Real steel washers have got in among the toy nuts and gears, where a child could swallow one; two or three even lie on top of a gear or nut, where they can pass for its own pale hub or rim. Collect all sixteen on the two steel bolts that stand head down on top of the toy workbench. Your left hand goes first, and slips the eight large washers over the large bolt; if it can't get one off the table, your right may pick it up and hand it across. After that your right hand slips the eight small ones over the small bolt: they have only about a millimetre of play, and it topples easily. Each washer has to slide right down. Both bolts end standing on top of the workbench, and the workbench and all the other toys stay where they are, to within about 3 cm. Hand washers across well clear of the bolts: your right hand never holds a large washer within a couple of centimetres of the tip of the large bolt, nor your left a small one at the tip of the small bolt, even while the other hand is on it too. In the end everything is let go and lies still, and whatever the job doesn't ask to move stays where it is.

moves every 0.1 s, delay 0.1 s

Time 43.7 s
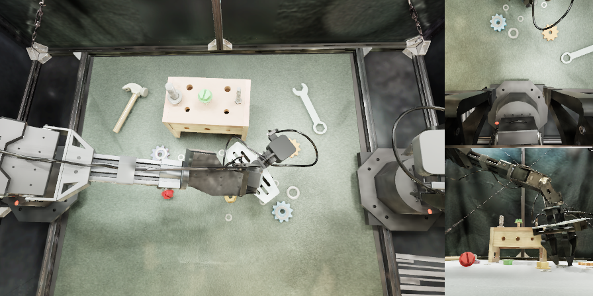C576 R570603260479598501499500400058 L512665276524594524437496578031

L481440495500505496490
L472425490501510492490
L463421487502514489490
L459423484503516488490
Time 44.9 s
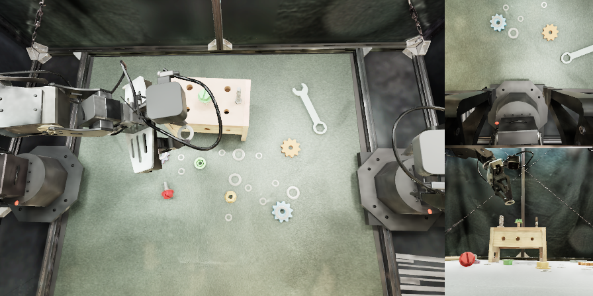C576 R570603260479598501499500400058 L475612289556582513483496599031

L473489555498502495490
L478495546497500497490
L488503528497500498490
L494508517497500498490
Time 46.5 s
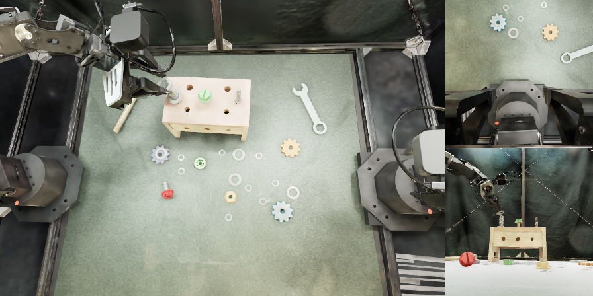C576 R570603260479598501499500400058 L464613313562578509487499599030

hold
L500502500
L500504500500500501490
L500504501
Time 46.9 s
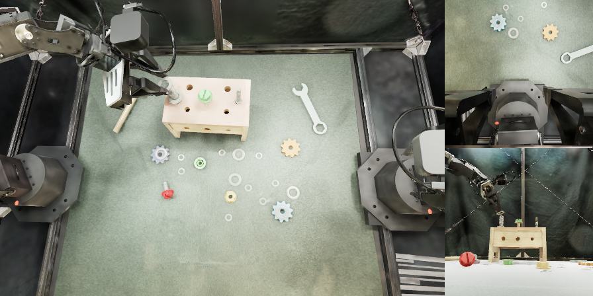C576 R570603260479598501499500400058 L464613313562578509487499599030

L500505501499499502490
L500504501
L500503500
L501502501
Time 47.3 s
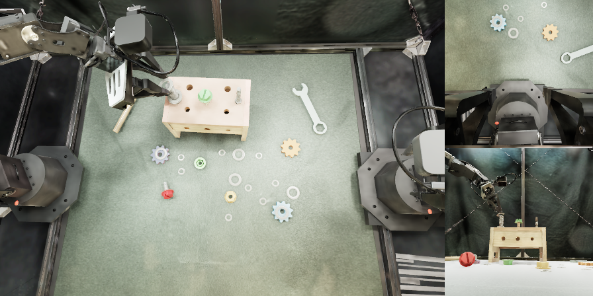C576 R570603260479598501499500400058 L464615313560579509487499599030

L501501501
L501502501
L502502501
L503503500
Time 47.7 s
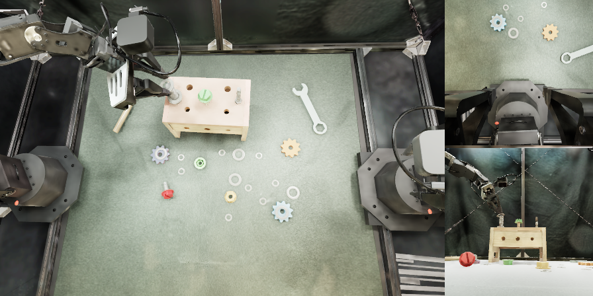C576 R570603260479598501499500400058 L464616314560580509486499599030

L503502501
L502503500
L502503500
L502504500
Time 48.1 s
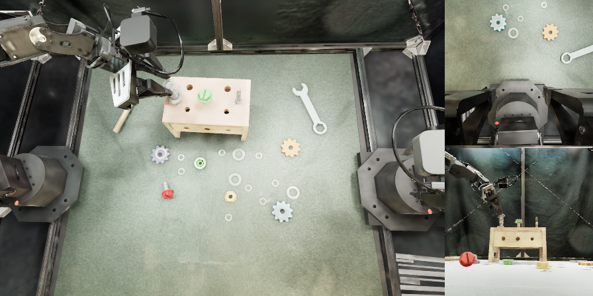C576 R570603260479598501499500400058 L465617314560579509486500599030

L501505499500500501490
L501506499
L501508498501501502490
L500505499
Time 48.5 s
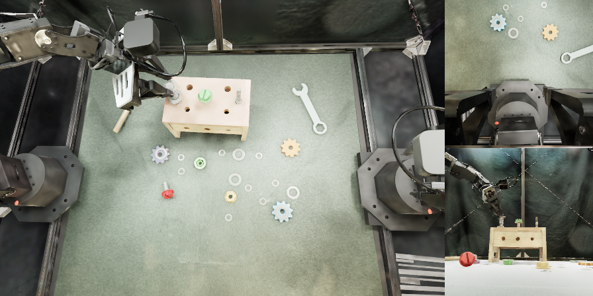C576 R570603260479598501499500400058 L465618314559580509486499599030

L500506498500501503490
L500507498499500506490
L501508498499500508490
L502503499500501505490
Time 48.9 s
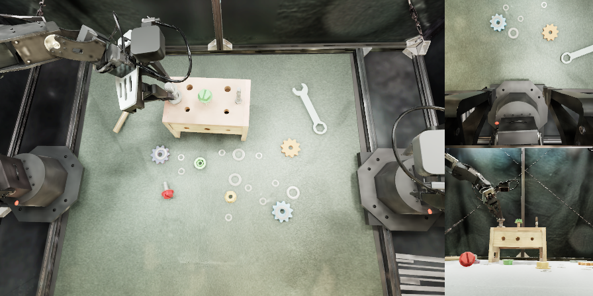C576 R570603260479598501499500400058 L465622314555583508486499599030

L503501500500501504490
L503501501500500505490
L502503500500500507490
L503500500500500505490
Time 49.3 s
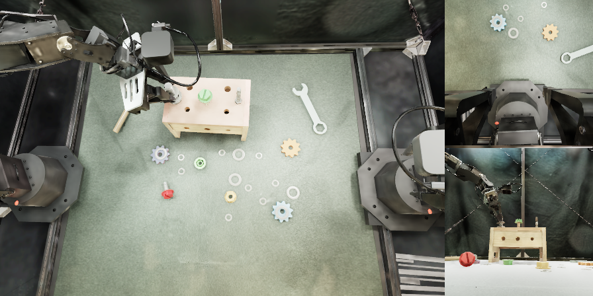C576 R570603260479598501499500400058 L465625314548587507487499599030

L503498499
L503495500
L502495500
L503495500
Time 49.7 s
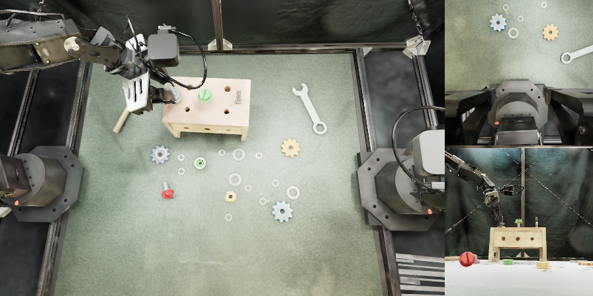C576 R570603260479598501499500400058 L465626314545589507487499599030

L503495500
L502496500
L501497499
L501498500
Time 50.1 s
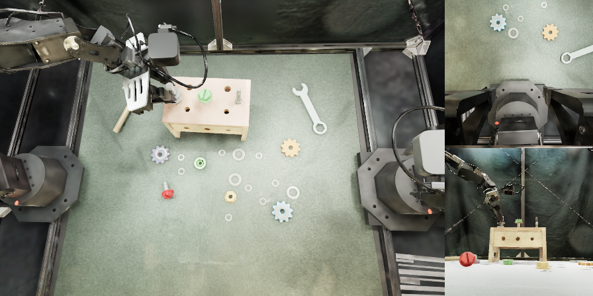C576 R570603260479598501499500400058 L465625314545589507487499599030

L501498500
hold
hold
L500499500500500500520
L500499500500501500520
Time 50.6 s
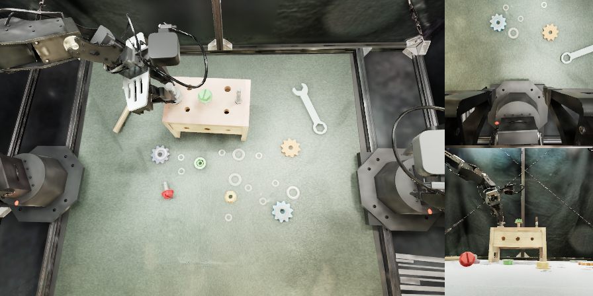C576 R570603260479598501499500400058 L465625314545589507487499599035

L500499501500500500514
hold
hold
hold
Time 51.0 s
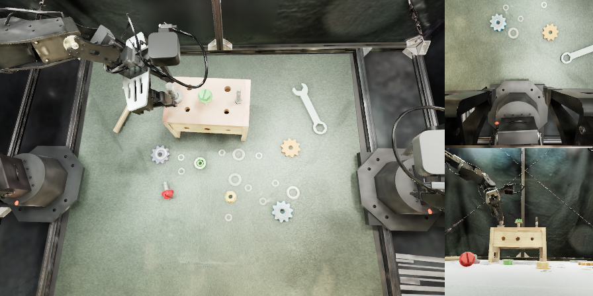C576 R570603260479598501499500400058 L465624313545589507487499599049

hold
L498492500
L496484499
L488471492
L480462485
L474490473501499502500
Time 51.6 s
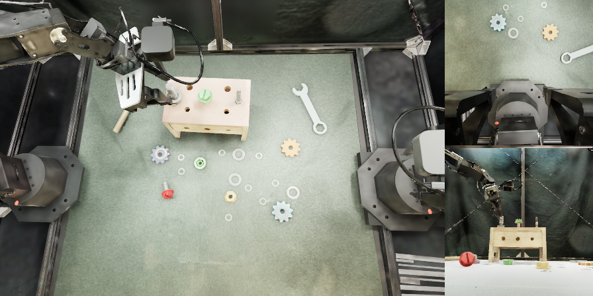C576 R570603260479598501499500400058 L462617311545589507487499599049

L472523464500498504500
L473555466499498507500
L474567475499497508500
L475567483499497508500
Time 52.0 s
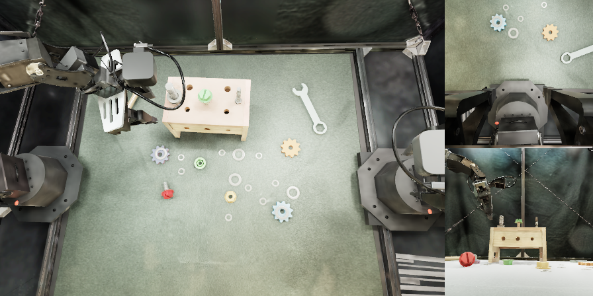C576 R570603260479598501499500400058 L453628301540591508483498599049

L477564487499497508500
L482552491499499506500
L485542492499500504500
L488531494499500503500
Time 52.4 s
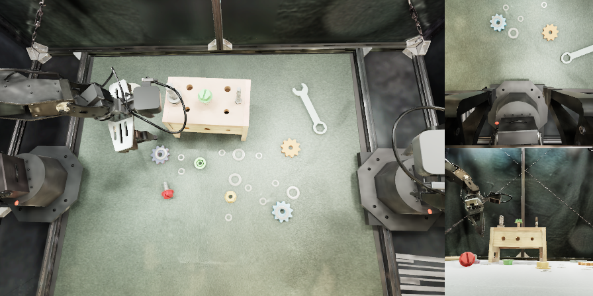C576 R570603260479598501499500400058 L449643299536593509480498598049

L490524495
L492516495
L493512496
L494509497
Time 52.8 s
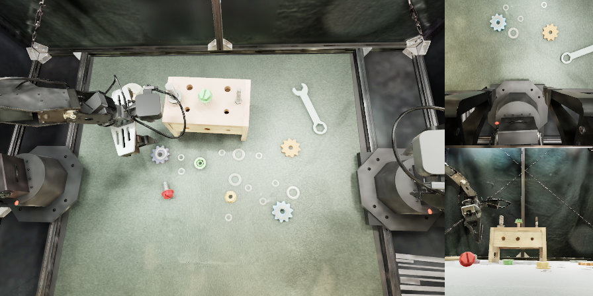C576 R570603260479598501499500400058 L447648298536593510480498598049

L493509497
L494509497
L494509496
L495506497
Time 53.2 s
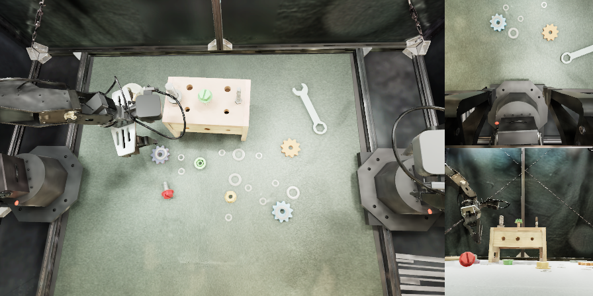C576 R570603260479598501499500400058 L447649298535593509480498598049

L497504498
L499502499
hold
hold
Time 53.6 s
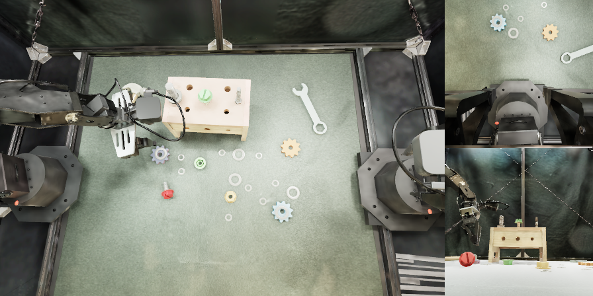C576 R570603260479598501499500400058 L446650297534594509480498598049

hold
L501503494
L503506488
L506511479
L508515474
L506517477
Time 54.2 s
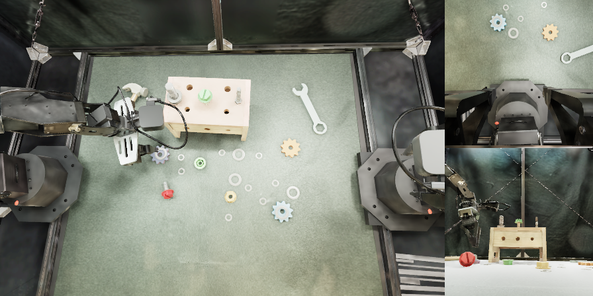C576 R570603260479598501499500400058 L447653292533594508480498598049

L504517484
L502515493
L501512498
L500510500
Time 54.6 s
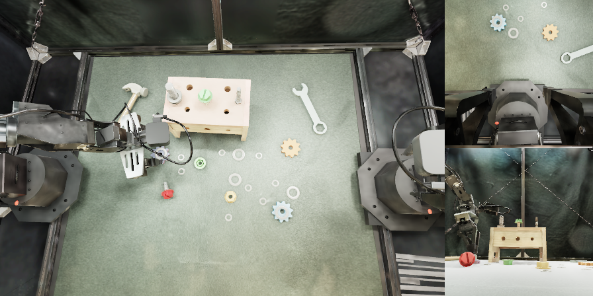C576 R570603260479598501499500400058 L448659287533594509481498598049

L500510500
L500508500
L500506500
L500504501
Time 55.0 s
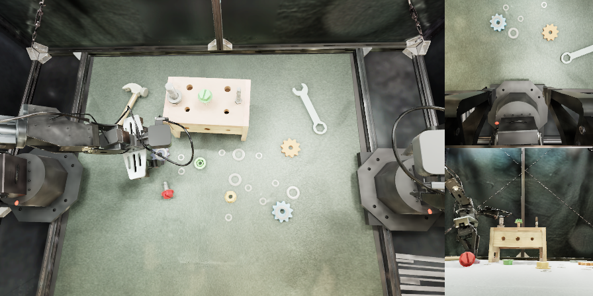C576 R570603260479598501499500400058 L448662287533594509481498598049

L500503500
L499503500
L499502500
L498502500
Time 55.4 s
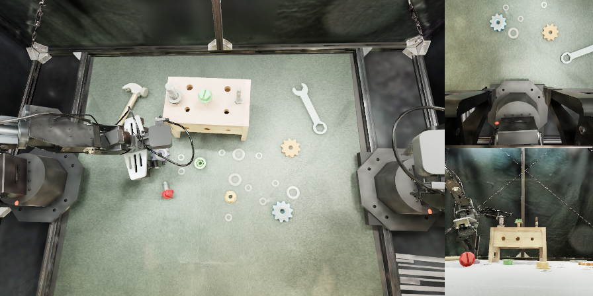C576 R570603260479598501499500400058 L449662287534594509481498598049

L498502500
L498502500
L498502500
L498502500
L498502500
L498502500500500500472
L498502500500500500472
L498502502500499501483
L497502502500499501491
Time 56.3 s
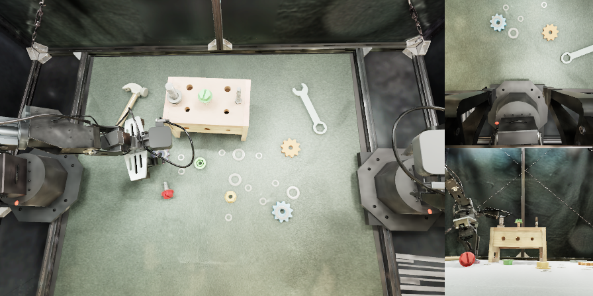C576 R570603260479598501499500400058 L449662286535593509481498598031

L497502502500499501491
L497502501500500501491
L497502502
L498502502
L498502502
L497503501
L497502501
L498501502
L498496502
L498490502
L499476501
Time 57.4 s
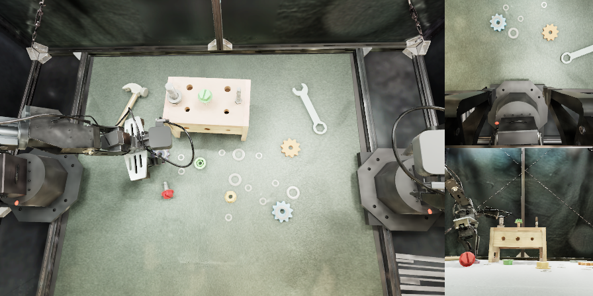C576 R570603260479598501499500400058 L448662286534594509481498598031

L505461500500500498490
L514439497501501492490
L519425492502502488490
L522416489503503485490
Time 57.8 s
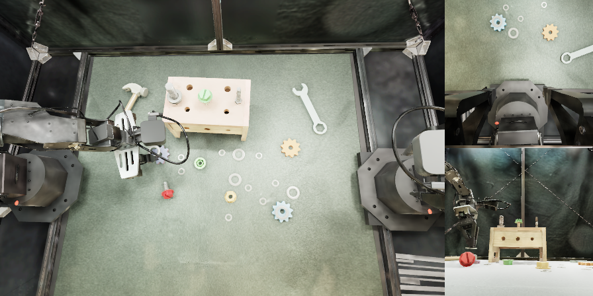C576 R570603260479598501499500400058 L448647286535593509481498598031

L523414487503503483490
L525417503503504483490
L526420519503504483490
L523437546502502484490
